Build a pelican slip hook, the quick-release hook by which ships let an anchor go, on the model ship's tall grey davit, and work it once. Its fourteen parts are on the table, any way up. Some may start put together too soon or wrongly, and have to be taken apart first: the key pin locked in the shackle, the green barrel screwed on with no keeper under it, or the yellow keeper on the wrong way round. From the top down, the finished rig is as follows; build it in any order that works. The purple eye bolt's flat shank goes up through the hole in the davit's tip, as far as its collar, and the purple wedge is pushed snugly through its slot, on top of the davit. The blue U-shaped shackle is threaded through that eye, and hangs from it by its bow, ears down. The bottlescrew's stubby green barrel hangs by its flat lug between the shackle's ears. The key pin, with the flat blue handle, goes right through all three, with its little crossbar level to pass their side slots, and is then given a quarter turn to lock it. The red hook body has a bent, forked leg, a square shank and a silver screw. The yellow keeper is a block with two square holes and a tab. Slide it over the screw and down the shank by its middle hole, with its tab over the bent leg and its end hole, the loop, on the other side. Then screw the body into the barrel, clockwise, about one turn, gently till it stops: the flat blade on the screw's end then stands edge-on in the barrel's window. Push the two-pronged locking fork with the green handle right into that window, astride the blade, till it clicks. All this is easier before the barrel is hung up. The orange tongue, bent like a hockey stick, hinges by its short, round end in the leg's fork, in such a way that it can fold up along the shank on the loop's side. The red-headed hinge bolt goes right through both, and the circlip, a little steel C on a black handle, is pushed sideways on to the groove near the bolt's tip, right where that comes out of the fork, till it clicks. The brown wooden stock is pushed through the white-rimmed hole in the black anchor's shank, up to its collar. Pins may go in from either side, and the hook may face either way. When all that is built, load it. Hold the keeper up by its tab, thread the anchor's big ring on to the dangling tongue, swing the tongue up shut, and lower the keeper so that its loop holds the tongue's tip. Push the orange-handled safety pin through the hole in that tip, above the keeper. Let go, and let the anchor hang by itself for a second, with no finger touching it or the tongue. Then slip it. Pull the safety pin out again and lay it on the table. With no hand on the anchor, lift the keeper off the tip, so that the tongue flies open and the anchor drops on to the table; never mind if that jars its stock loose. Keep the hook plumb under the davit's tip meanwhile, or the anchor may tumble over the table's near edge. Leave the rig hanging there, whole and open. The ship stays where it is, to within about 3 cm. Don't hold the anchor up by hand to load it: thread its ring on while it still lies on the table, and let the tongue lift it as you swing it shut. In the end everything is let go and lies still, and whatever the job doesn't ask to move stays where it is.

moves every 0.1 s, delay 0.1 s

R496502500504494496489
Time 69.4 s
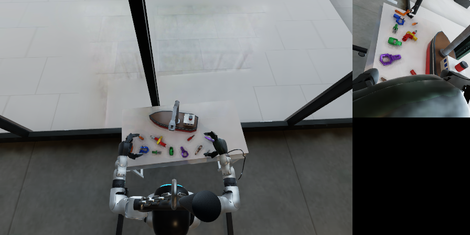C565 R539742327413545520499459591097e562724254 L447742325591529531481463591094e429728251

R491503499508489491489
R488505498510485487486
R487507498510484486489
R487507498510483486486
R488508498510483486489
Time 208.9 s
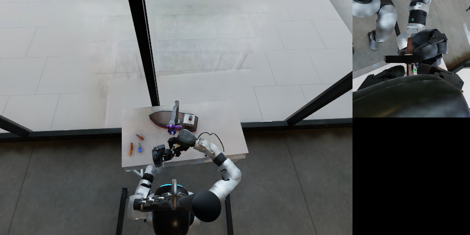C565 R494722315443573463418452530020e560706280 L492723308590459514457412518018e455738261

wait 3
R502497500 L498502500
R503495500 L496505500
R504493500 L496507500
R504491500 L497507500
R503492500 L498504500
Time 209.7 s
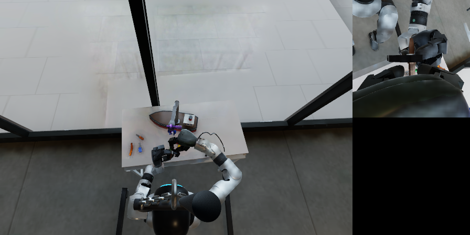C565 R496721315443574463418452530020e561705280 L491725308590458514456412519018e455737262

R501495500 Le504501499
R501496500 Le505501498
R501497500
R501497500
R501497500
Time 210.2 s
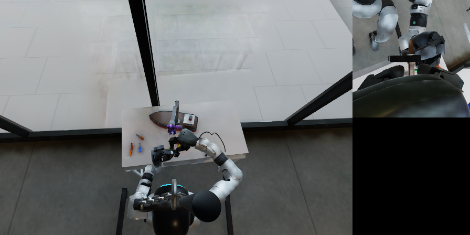C565 R496721315443574463418452530020e561705280 L491725308590459514457412518018e456737262

R500498500
hold
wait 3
L492503498502496507490
L484505496504493514490
L479505496506491518490
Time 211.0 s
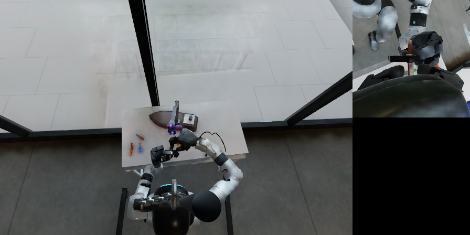C565 R496720315443573463418451530020e561705280 L489727308592463516461410518018e455738261

L479504497507491519490
L480504498507490519490
L480505498507490519490
L481505499507490519490
L480505500507490520490e490498490
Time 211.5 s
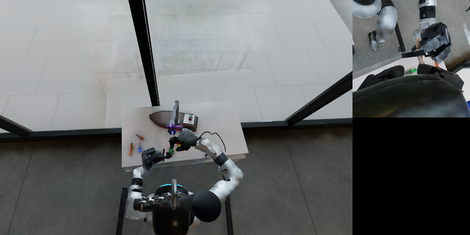C565 R496720315443573463418451530020e561705280 L480731306596492527490401505018e446737254

L481505501507490520490e492498490
L481505501507490520490
L482506502507490520490
L483506503507490519490
L484506504507490519490
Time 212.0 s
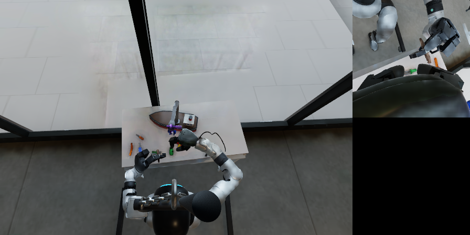C565 R496720315443573463418451530020e561705280 L473734306591515539517401498018e442736250

L485506505508490520490
L486505506508489520490
L486506506508489520490
L487506507508489520490
L488506508507490520490
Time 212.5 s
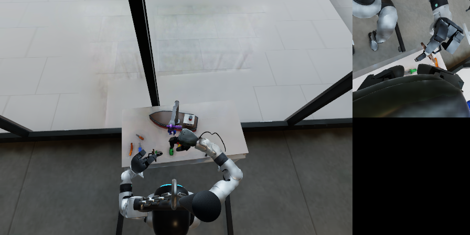C565 R496720315443573463418451530020e561705280 L468738308575538554548413493018e439735247

L490506510507490520490
L490507511507489520490
L491507512507489521490e491495497
L492507512508489521490e489494497
L496507512508490520490
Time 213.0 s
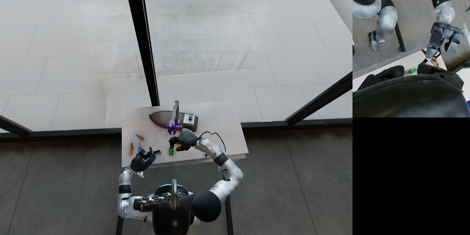C565 R496720315443573463418451530020e561705280 L464743312552553567574433495018e437734246

L498507513508490518490
L498507514507490519490
L498507516507490520490e494497505
L500506517508490521490e488492509
L502506517508490520490
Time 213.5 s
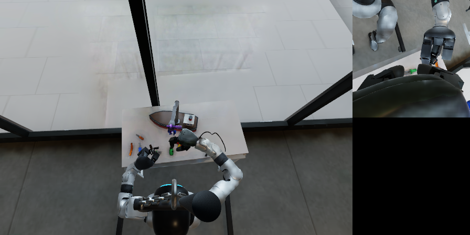C565 R496720315443573463418451530020e561705280 L464747318526558577591458501018e435733248

L503508518508490519490
L503509518507490519490
L502510519507489519490
L505512518507489519490
L504513520507489519490
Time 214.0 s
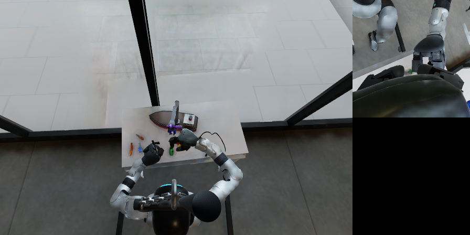C565 R496720315443573463418451530021e561705280 L467751326498553585598486511018e431728258

L505517518506490519490
L503519518506490518490
L502521515505491516490
L500516514505492513490
L495513510504494509490
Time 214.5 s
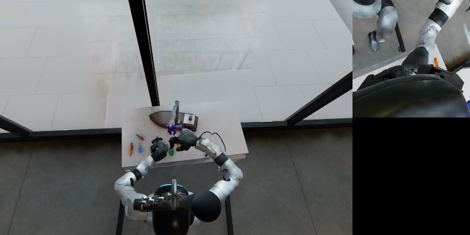C565 R496720315443573463418451530021e561705280 L471759332478544587598509520018e436726271

L494509508503496505490
L495507506503497502490
L497504505e508500507
L495503505e507498508
L495502505
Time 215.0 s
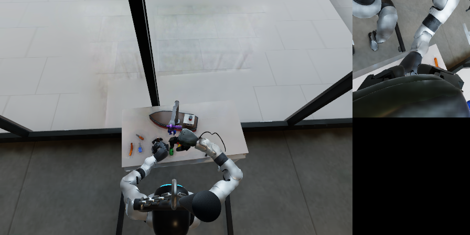C565 R496720315443573463418451530021e561705280 L471765334472541587596515524018e441728273

L495504504
L496502505
L496500504
L494497505
L495496504
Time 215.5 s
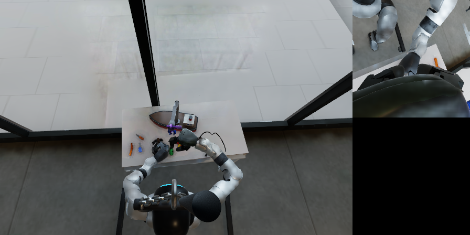C565 R496720315443573463418451530021e561705280 L471767334472541587596515523018e444729274

L496496504
L497495504
L497495504
L497496503
L498497503
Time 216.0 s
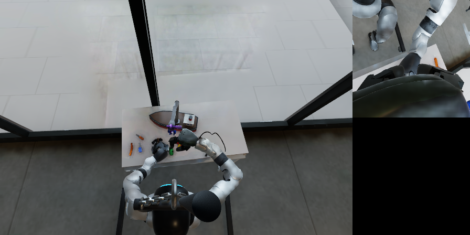C565 R496720315443573463418451530021e561705280 L471767334472541587596515524018e444729274

L499498502
L499499501
hold
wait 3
L500499500500501500520
L500500500500501500520
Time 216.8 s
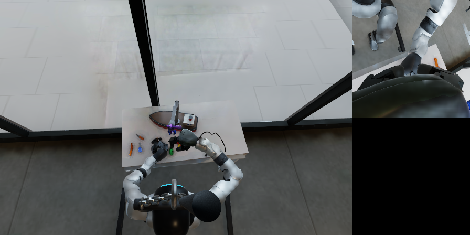C565 R496720315443573463418451530021e561705280 L470767335471540587596514525018e444729274

L501500500500501500516
L501501500500500499510
L500501500499499500507
L500500500499499500506
L500501499499500500505
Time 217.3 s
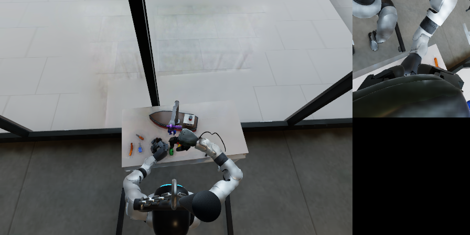C565 R496720315443573463418451530021e561705280 L470766335471540587596514526026e444729274

L501501499500501500505
L501501499500501500505
L499501500500500500505
L499500500500500500505
L499500500500499500505
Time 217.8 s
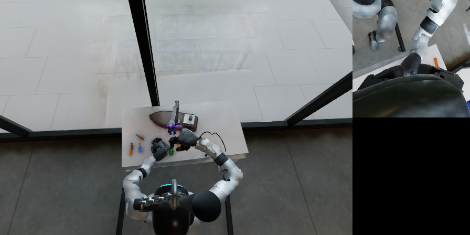C565 R496720315443573463418451530021e561705280 L470766335472540587596514524026e443728275

R504513506502504495500 L502490495500499500505
R508526511504508490500 L504480491
R509529512504509489500 L511479489500503499500
R510533513504509487500 L512476488499503499500
R511535514505510486500 L512472488e485475513
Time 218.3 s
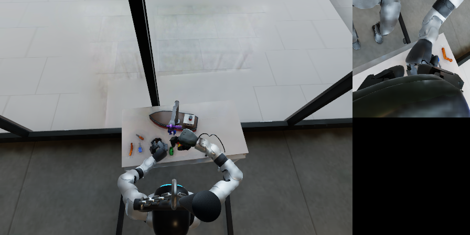C565 R498727318448581471416459536021e561706279 L470760332470540587595514527027e437723275

R510530511504508488500 L509477490e489476514
R510529511504509489500 L494485488
R510528512504509488500 L475490489
R510527512504509488500 L473486493
R509524511504508488500 L472493498
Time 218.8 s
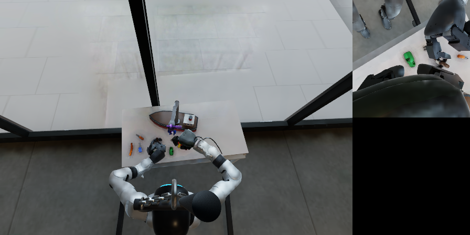C565 R502738323459590482415470543021e560708279 L466752329470540587595516526027e431715277

R511524512505509488500 L469500500e491492495
R511523512505509488500 L462503503e493495494
R511522512505509488500 L458507504
R511521512505509488500 L457507505
R511519512505509488500 L458508506
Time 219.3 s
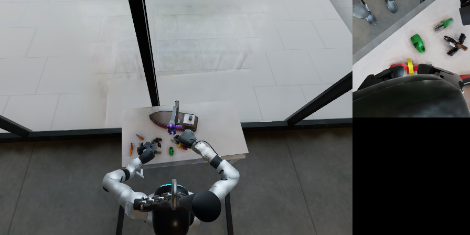C565 R506748329475596493417482553021e558710280 L450754329473542587596514523027e426712274

R514520514505511485500 L471502506
R515520516506512483500 L485500504
R517518519507513481500 L495499501
R518515520508513481500 L496500501
R518514519508513481500 L497500500
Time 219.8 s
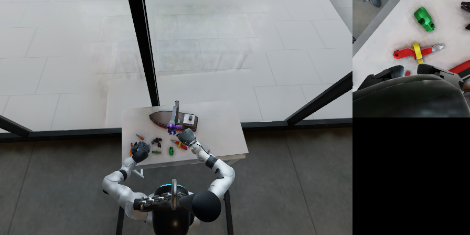C565 R511755335497600504425495566021e554713283 L444754330473541587596513524027e425713272

R519513518508513482500 L497500500
R515509513506509486500
R510510509504506490500
R508510506503503493500
R505511505503502494500
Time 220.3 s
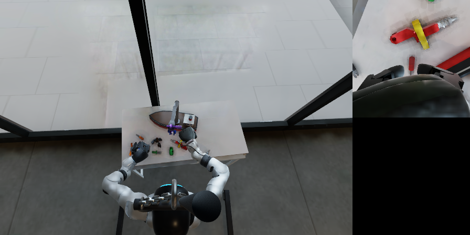C565 R516760340515598509434503575021e549715285 L443754330472541587596513524027e425713272

R505509505503502495500
R504509503502501495500
R504509503502501496500
R504509503502501496500
R504508502502501496500
